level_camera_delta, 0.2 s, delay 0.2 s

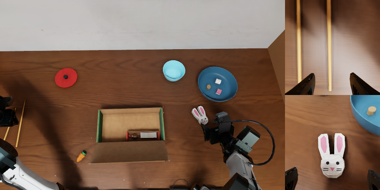R 316 820 229, -24 58 78, 96 0 30, 80. L -577 822 227, 3 100 2, 100 -3 9, 40. Camera 896, 1 91 41, 100 -1 0

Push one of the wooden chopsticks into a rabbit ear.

R500500500500500500501 L496501495498500502499
